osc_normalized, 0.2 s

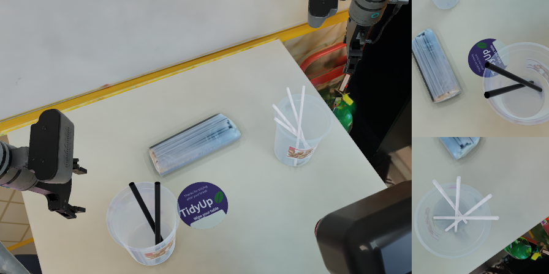R 451 -281 296, 14 -16 -98, 84 -50 21, 64. L 404 299 257, 8 -36 -93, -91 36 -22, 64. Camera 7 233 973, 48 -22 -85, -41 -91 0

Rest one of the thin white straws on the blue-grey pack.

[0.003, -0.001, -0.001, 0.003, -0.004, -0.001, -1.00, -0.067, -0.010, 0.016, 0.020, 0.059, -0.149, -1.00]
